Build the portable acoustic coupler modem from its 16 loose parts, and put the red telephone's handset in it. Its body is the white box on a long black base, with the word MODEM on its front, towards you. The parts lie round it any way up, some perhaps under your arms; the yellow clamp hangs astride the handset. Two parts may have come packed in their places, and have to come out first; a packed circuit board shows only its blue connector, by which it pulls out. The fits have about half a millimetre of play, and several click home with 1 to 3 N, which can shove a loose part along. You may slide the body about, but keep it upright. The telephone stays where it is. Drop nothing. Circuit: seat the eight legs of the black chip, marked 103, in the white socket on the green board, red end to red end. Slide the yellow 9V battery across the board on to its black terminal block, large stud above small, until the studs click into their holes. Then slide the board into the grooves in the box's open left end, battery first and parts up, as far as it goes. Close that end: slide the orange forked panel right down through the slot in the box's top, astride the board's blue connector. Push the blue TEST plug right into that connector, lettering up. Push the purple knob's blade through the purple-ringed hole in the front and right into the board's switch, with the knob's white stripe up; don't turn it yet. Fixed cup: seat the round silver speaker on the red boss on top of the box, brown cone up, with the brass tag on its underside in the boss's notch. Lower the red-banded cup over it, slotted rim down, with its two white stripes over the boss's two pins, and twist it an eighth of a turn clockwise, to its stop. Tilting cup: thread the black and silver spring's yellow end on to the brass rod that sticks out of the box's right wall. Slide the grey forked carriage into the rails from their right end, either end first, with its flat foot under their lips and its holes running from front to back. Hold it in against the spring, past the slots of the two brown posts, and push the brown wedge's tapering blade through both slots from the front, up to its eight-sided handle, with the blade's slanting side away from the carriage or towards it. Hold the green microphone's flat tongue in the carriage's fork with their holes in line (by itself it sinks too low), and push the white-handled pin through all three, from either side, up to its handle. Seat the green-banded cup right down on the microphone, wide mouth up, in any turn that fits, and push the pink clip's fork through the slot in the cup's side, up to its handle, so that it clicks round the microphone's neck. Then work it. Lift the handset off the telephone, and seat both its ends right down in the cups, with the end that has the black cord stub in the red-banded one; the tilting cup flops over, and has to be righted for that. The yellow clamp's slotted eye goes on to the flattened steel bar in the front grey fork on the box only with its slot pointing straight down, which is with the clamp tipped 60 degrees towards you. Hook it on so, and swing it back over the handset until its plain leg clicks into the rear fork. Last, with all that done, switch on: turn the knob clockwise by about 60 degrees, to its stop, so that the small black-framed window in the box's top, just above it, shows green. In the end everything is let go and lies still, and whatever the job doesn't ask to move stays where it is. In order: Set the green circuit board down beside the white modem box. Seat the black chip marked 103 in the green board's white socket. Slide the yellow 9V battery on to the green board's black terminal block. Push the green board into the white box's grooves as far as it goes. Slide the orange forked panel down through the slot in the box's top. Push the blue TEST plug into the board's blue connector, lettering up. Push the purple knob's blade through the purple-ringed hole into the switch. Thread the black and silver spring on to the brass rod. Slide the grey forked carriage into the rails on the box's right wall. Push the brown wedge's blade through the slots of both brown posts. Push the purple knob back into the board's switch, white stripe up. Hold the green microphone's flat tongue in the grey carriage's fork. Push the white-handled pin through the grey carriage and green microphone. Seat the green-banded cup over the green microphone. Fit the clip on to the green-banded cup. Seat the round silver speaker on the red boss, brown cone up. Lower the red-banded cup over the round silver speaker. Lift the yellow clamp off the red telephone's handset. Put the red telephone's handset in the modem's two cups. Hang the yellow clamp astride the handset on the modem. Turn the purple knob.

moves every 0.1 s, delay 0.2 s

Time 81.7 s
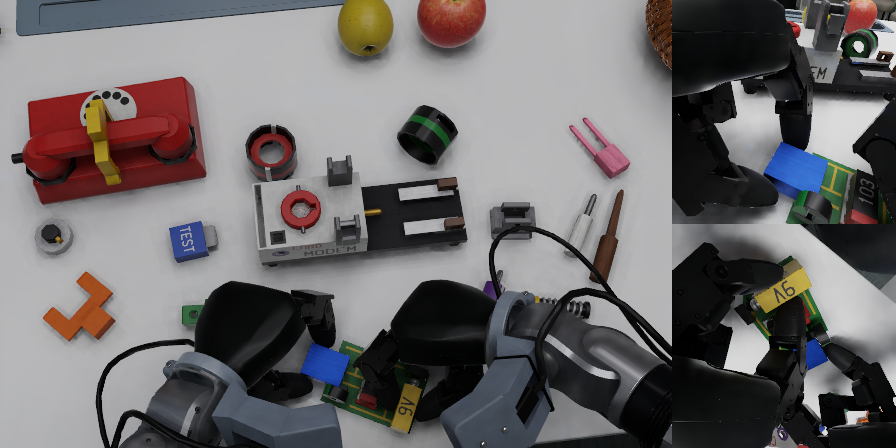C571 R511691274477582448407498537015e568644257 L493693287541590488452510413030e447651234

R501500505
R502500505
R502500506
R502500505
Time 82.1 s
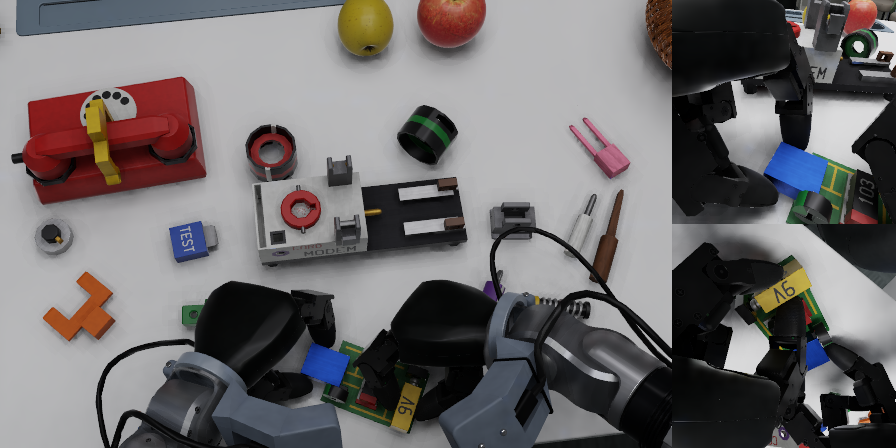C571 R511691275477583449407498538015e568644257 L493693287541590488452511413030e447651234

R502500505
R501500504
R501500504
R501500504
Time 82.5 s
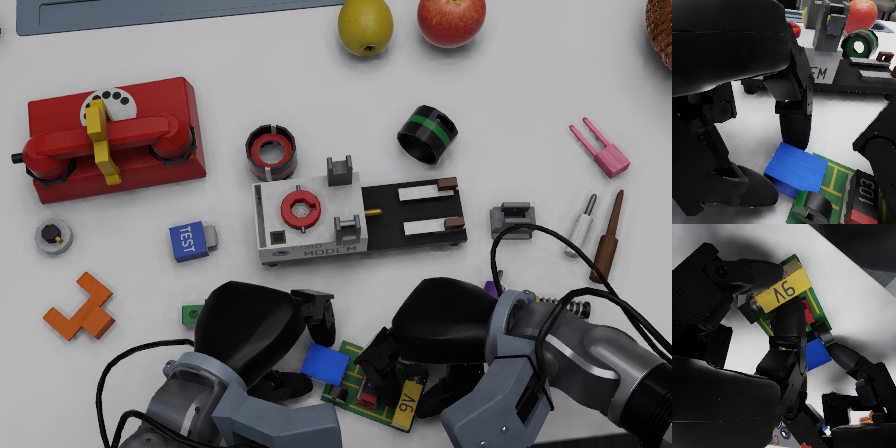C571 R511691275478583449407498537015e568644257 L493693288541590489452511413030e447651234

R501500504
R501500503
R501500502
hold
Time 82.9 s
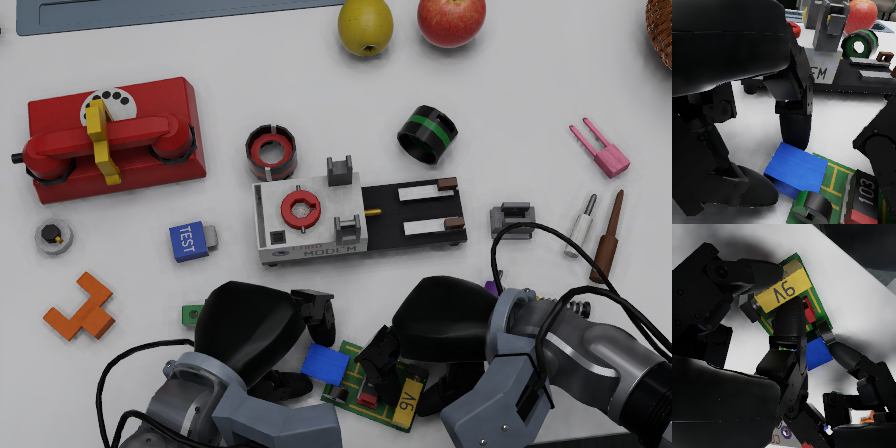C571 R511691276477583449407498538015e568644257 L493693288541590489452511413030e447651234

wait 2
R500500499
R499500497
R498500495
R497500493
R498500493
R498500494
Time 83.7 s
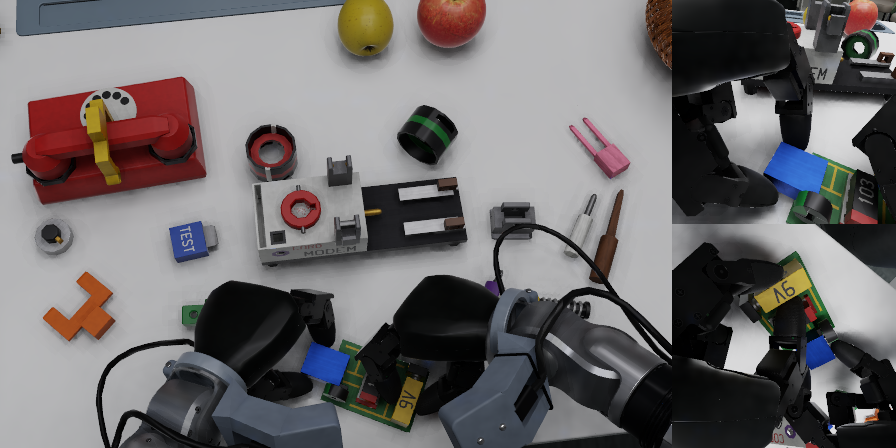C571 R511691276476583449408498540015e568644257 L493693288541590489452511413030e447651234

R499500495
R499500496
R499500495
R499500495
R499500496
R499500497
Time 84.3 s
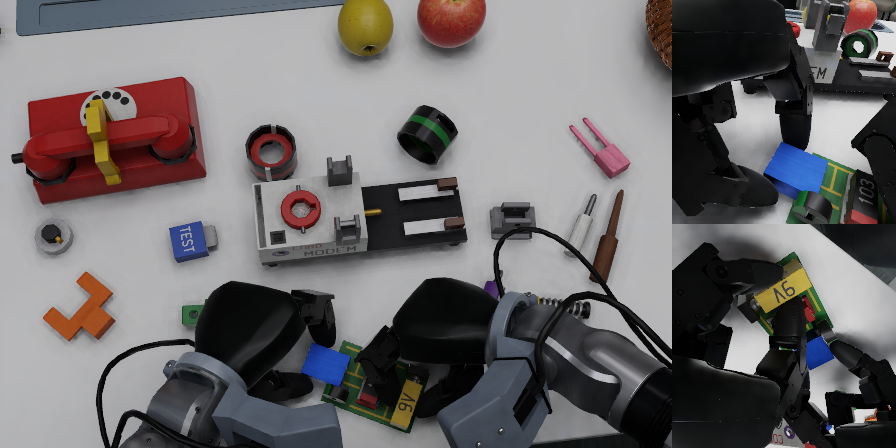C571 R511691275477583450408498539015e568645256 L493693287541590488452511413030e447651234

R499500498
hold
hold
hold
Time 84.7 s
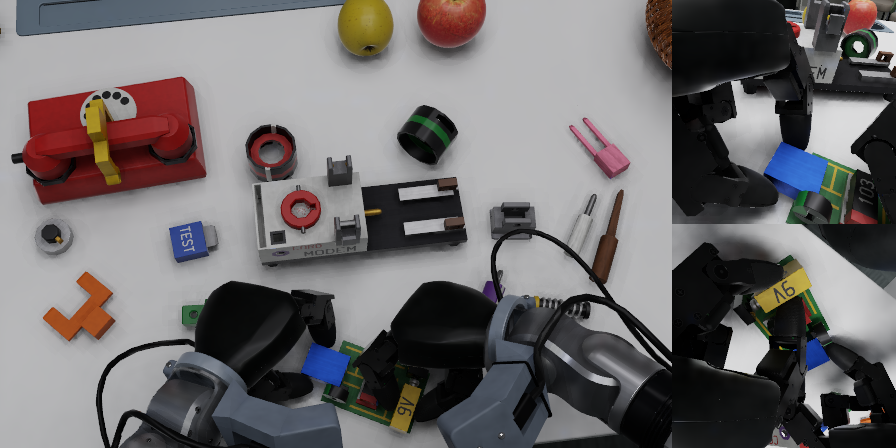C571 R510691274477583449408498538015e568645257 L493693287541590488452511413030e447651234

R501500501499499500490
R501500503
R502501504
R501500505
R502500505
R502500506
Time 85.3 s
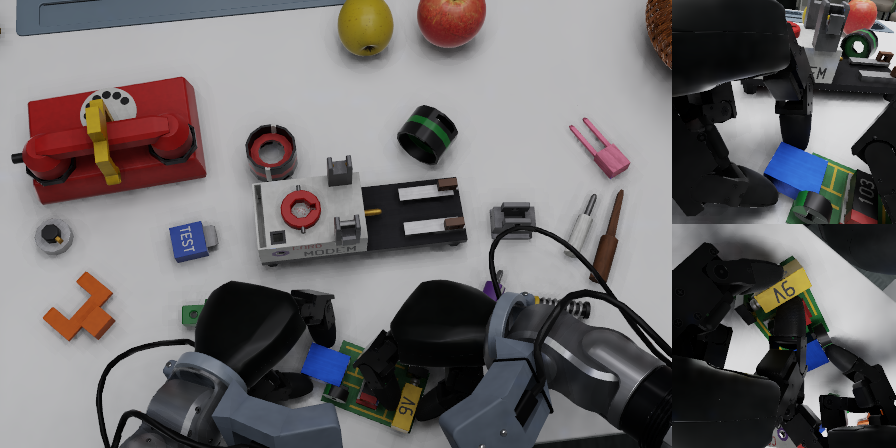C571 R511691275478583449407498536015e568644257 L493693287541590488452511413030e447651234

R501500505
R501500504
R501500503
R501500503
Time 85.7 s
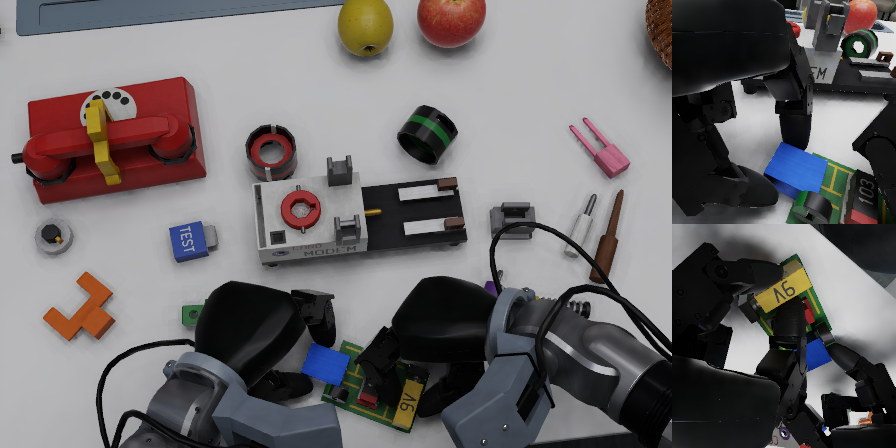C571 R511691275478583448407498536015e568644258 L493693288541590489452511413030e447651234

R501500503
R501500503
R501500502
hold
hold
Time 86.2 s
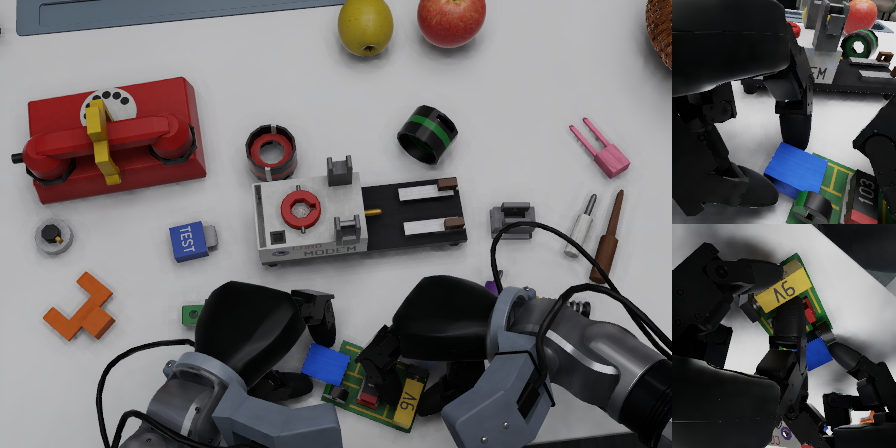C571 R511691276478582448407498537015e568644258 L493693288541590489452511413030e447651234

hold
R500500499
R499500497
R498500496500499500490
R498500494
R498500494
R498500494
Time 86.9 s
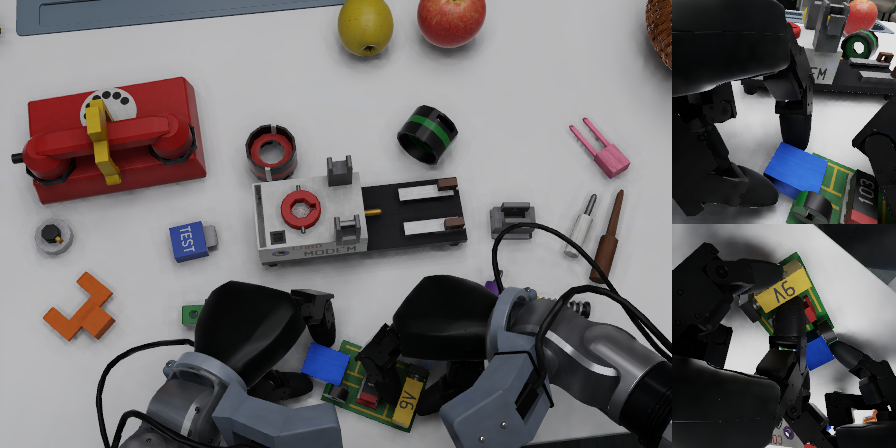C571 R511691276477583448408499538015e568644258 L493693288541590489452511413030e447651234

R498500494
R498500494
R498500494
R499500495
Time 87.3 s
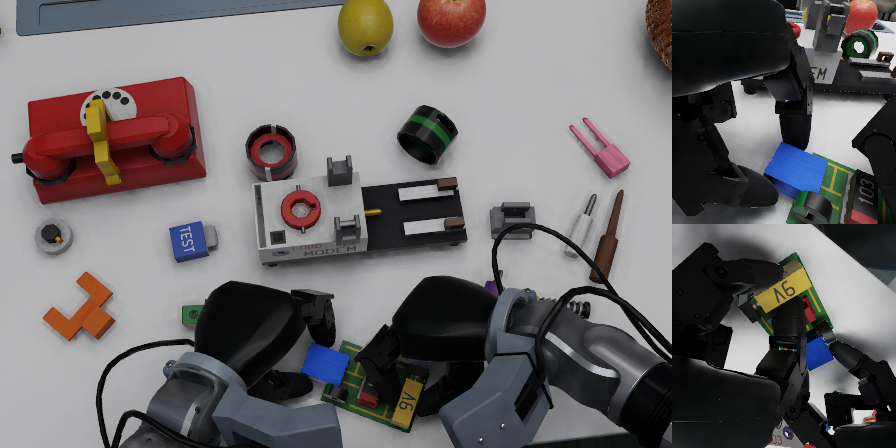C571 R511691275477583448408499538015e568644257 L493693288541590489452511413030e447651234

R499500496
R499500497
R499500498
hold
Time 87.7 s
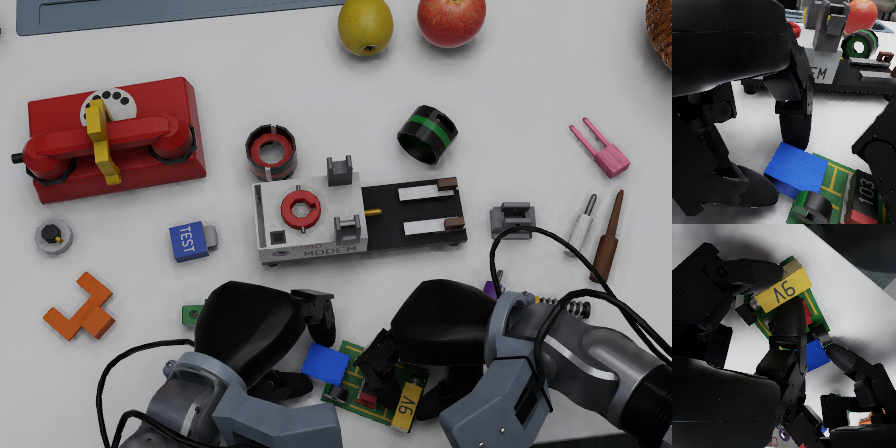C571 R511691274478583448407498537015e568644257 L493693288541590489452511413030e447651234

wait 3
R501500502
R501501504500501501490
R502501505
R502500506
R502500507
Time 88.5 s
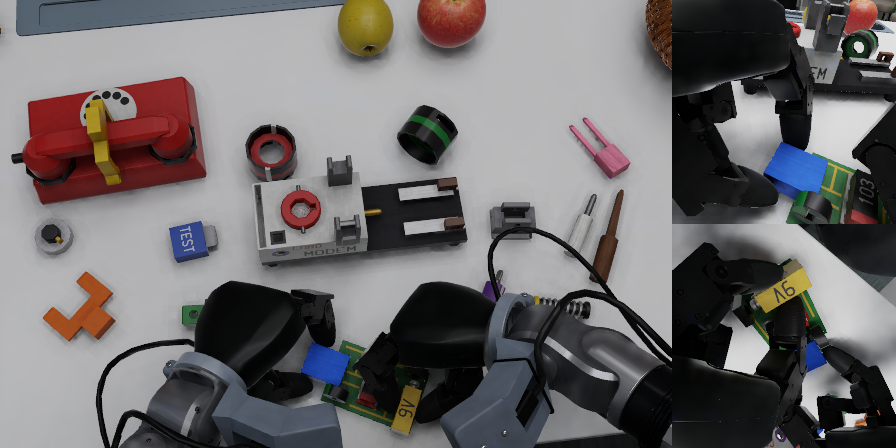C571 R511691274478582448406497535015e568644257 L493693288541590489452511413030e447651234

R503500508500503499490
R503500507
R502500506
R502500505
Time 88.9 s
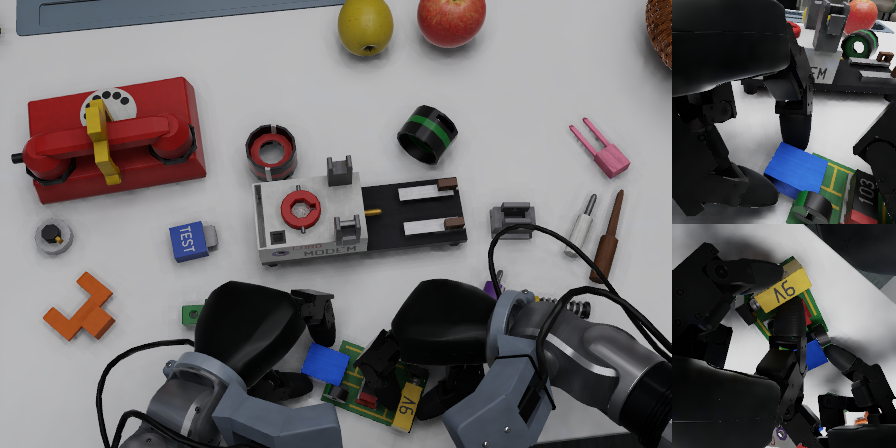C571 R511691275478582448407497536015e568644258 L493693288541590489452511413030e447651234

R502500505
R502500505
R502500505
R501500504
R501500502
R501500502
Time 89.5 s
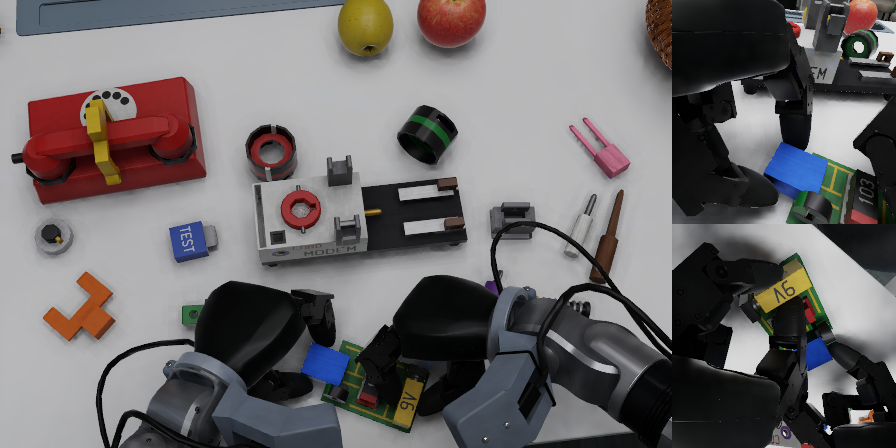C571 R511691276477582448407498537015e567644258 L493693288541590489452511413030e447651234

R501500502
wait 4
R500500499
R499500497
R498500495500500500490
R497500493499499501490
R497500493
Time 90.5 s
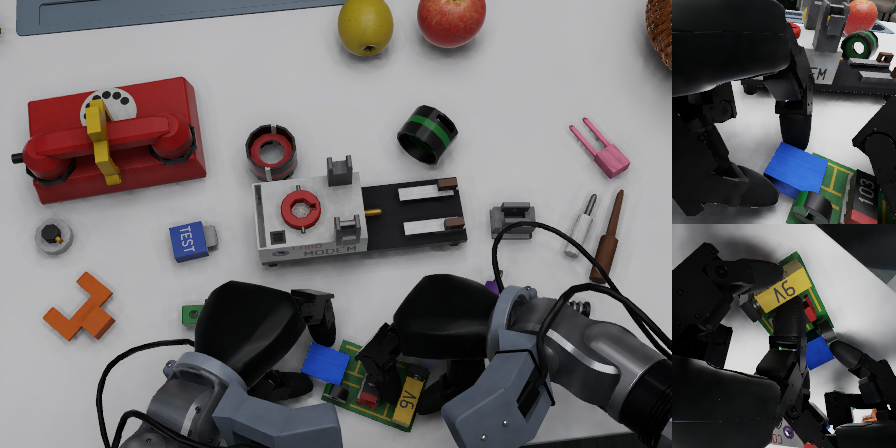C571 R511691276477582448408498539015e568644258 L493693288541590489452511413030e447651234

R497500494
R498500494
R498500494
R497500494
R498500494
R498500494
R498500495
R498500496
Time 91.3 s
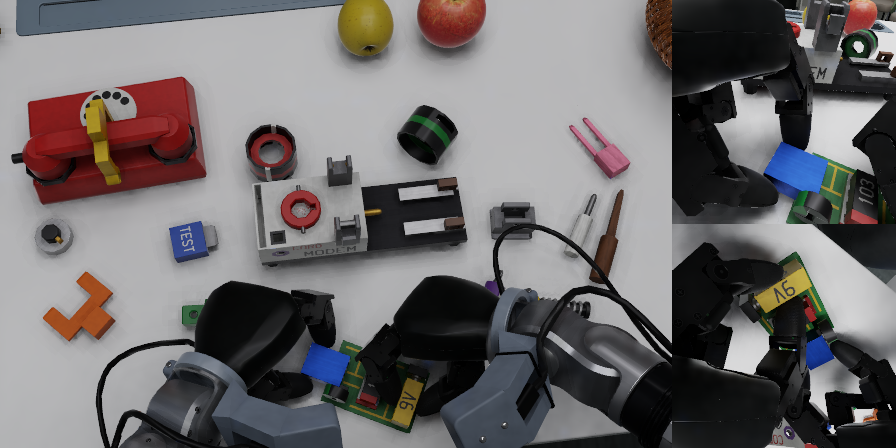C571 R511691275476582448408498539015e568644257 L493693287541590488452511413030e447651234

R499500498
hold
hold
hold
